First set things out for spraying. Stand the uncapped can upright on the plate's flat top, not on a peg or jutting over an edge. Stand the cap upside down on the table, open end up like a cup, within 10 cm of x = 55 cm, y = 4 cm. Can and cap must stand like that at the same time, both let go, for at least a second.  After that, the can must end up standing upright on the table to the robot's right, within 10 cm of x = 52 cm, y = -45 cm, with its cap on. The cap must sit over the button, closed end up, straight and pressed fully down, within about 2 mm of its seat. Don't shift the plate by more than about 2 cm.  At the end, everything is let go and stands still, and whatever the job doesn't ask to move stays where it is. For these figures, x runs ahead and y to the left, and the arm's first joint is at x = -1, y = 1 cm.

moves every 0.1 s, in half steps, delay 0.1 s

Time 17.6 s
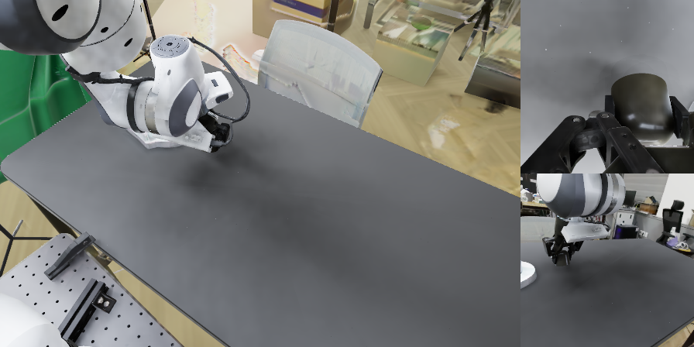C551 R467676421508597524407499536051e439532332

R564484395429634572490
R566492400443632584490
R564500408455632592490
R558504418471628596490
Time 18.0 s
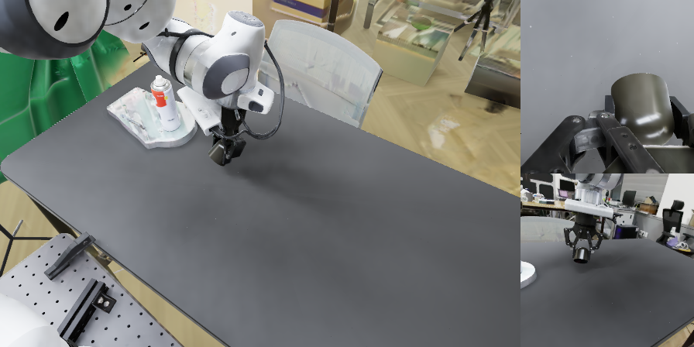C551 R477672403473596492459496591051e445533330

R552504427484622596490
R538508443497606586490
R526510457507590575490
R509514475507566558490
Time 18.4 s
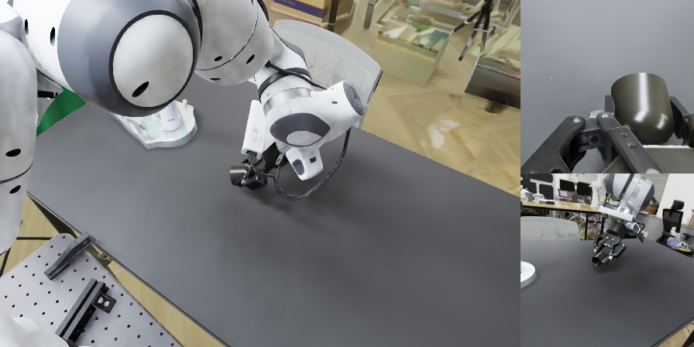C551 R488675390436575516521497598051e463541326

R494518489509546543490
R481518498507524529490
R475516507505512519490
R476504509504504515490
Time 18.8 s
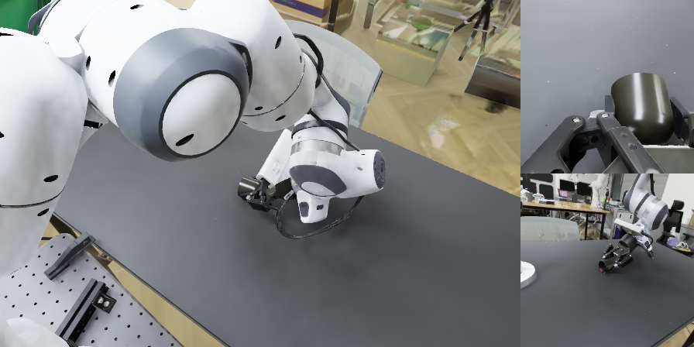C551 R491682387430562536545499589051e473547323

R480506506502502510490
R481508505500500509490
R484508502500500509490
R485508500500500509490
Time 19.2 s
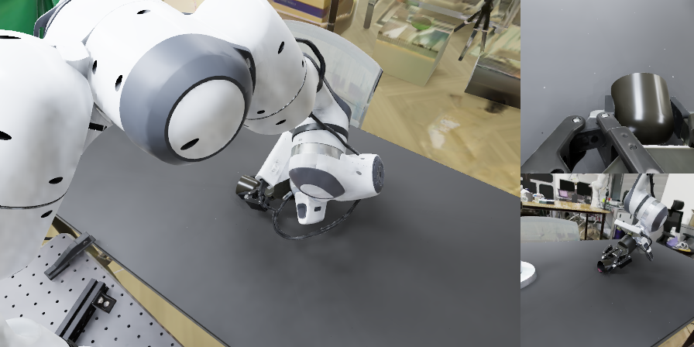C551 R490682388429560537546499589051e473548323

R485508500500500509490
R486508498501500507490
R486508498501500507490
R486508498501500507537
R486508498499502508537
R491502496499502508537
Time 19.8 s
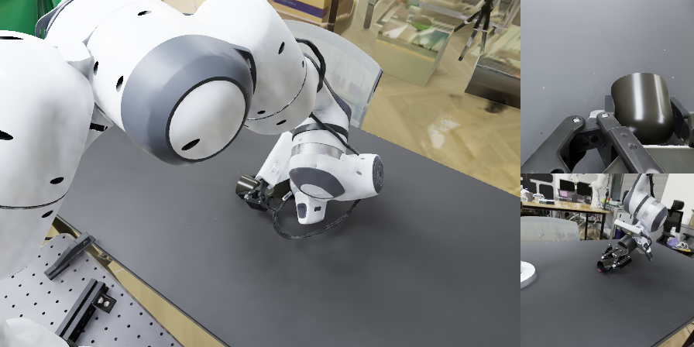C551 R490682388429560537546499589055e474549323

R498494495501502507529
R514474493500502500521
R524458491498502495512
R527446488489500480500
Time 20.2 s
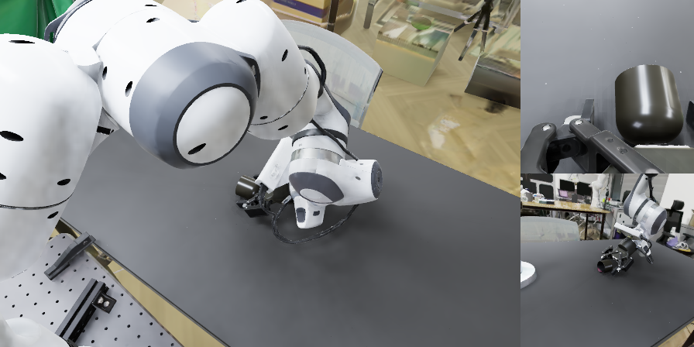C551 R490684387428559537546500589086e474550323

R526436481481500468500
R510430482469500447500
R490426483459502434500
R466428487452502420500
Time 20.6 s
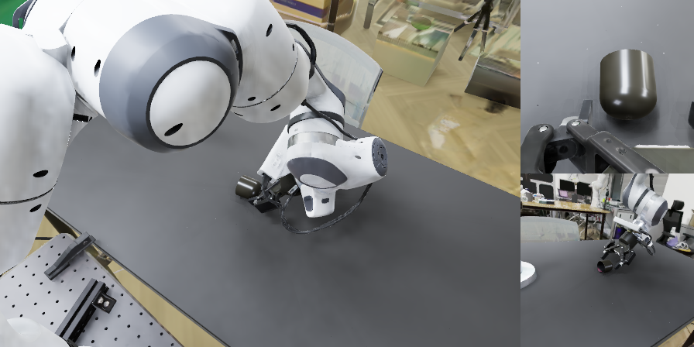C551 R497682387441574532546498589088e468543323

R450432489449502412500
R443442486450502406500
R445454480453504412500
R455464478470504434500
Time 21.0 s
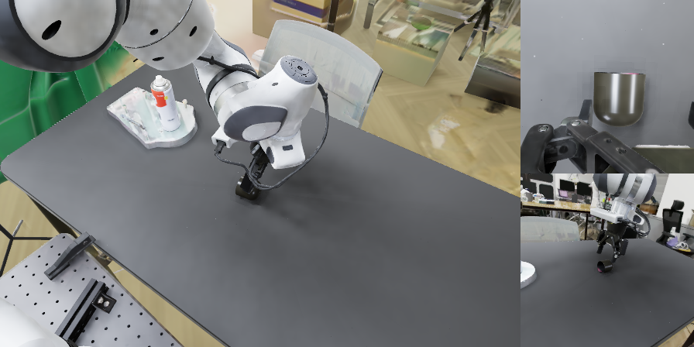C551 R494676390483598507544501590088e446531326

R467478475472506440500
R487484470478508455500
R492488474472508440500
R488498484467506431500
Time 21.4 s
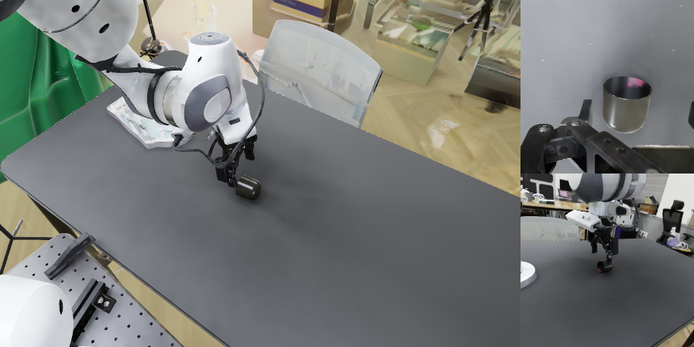C551 R489673390512599494543501590088e430528329

R483508488461506420500
R482514492463506425500
R495512498465506430500
R515504496474506445500
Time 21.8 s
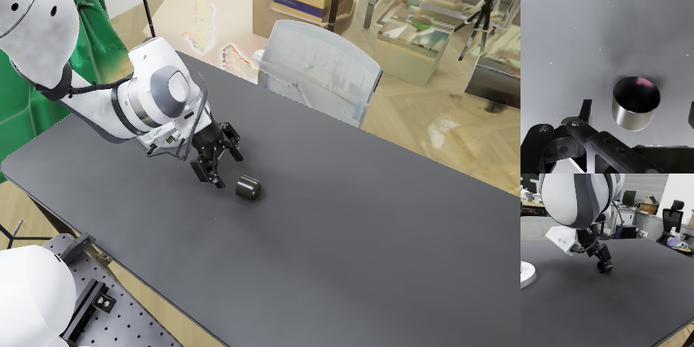C551 R483675390546586477543501590088e407536336

R529496493482506457500
R533488488488508473500
R531482485492508483500e499512508
R522480484495508491500
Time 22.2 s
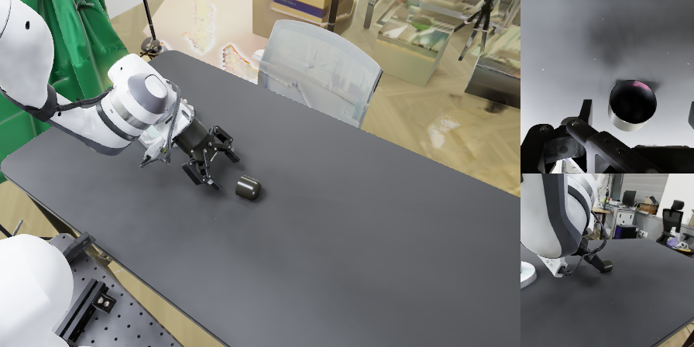C551 R482677391561574472543499590088e394546341

R517480481496508494500
R513482480497508497500
R511484479496510498500
R507486484496508498500
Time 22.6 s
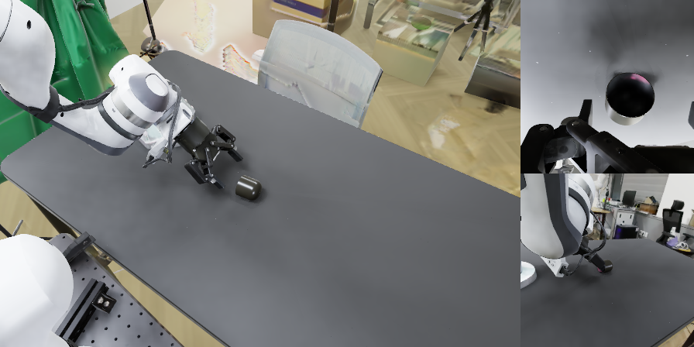C551 R485676391564571470543499590088e394547342

R500490489
R493494495
R490498498
R490502498
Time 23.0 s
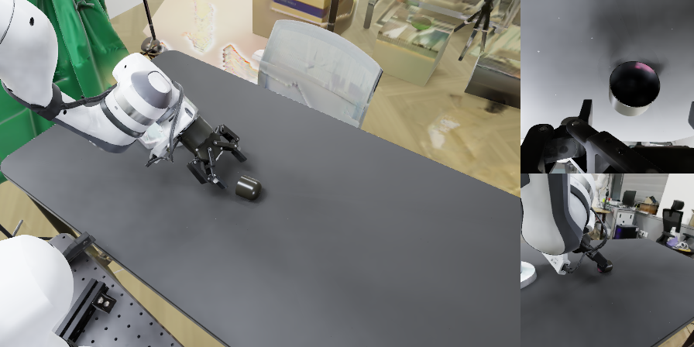C551 R486674390564570467546499589088e395547342

R493504497
R495504496
R498504495
R500502496
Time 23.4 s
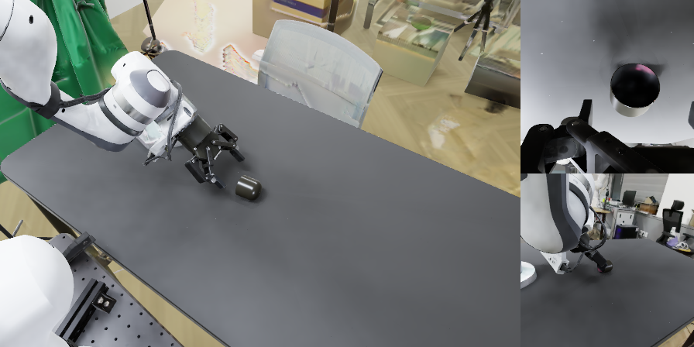C551 R485674390563570467546500589088e395546341

R500502496
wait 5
R504504500
R510510498
R524524491
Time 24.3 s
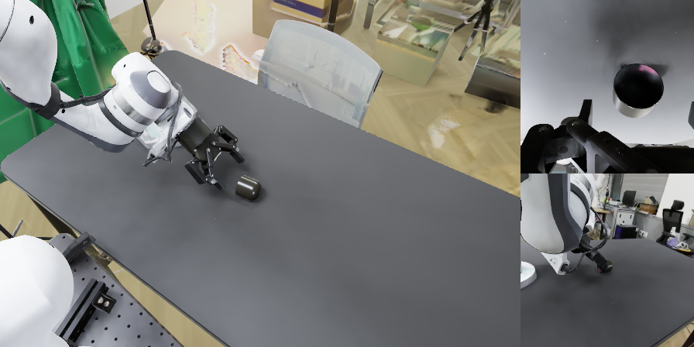C551 R485675389563570467546500589088e396546341

R536536487
R546546485
R555554485
R548550490
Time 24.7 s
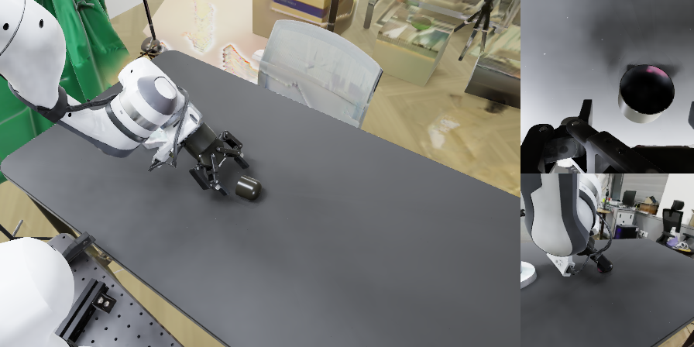C551 R488678386562571466548501588088e398547343

R539542495
R527530503
R518520510
R514514513501496498460
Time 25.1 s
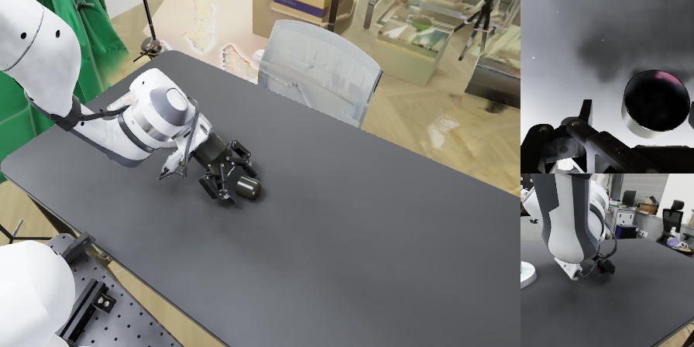C551 R493682383561571466548501588088e399550345

R514512513501496498460
R514512513501496498460
R514512513501496498460
R512510512501496498460
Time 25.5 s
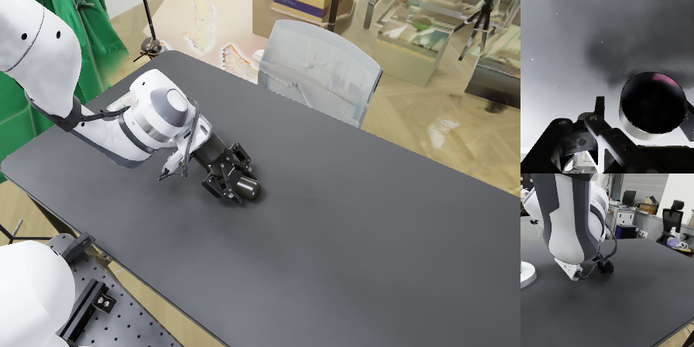C551 R493682383561571466548501588067e399550345

R511508509501498498460
R508498506501498498460
R507486503501498498460
R507472505503500503460
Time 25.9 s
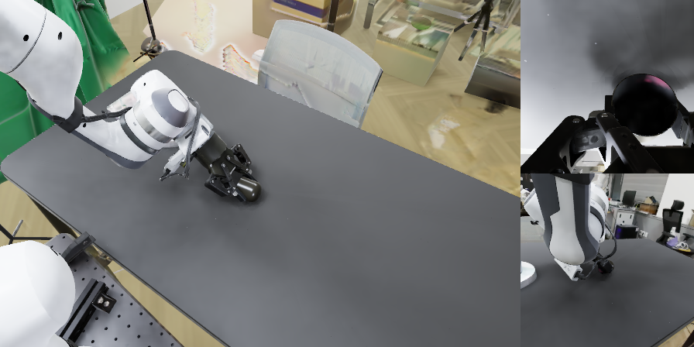C551 R493683384562571467547500588052e399551346

R505458504505500509490
R501446503512504523490
R496440500517506536490
R489442495529512554490
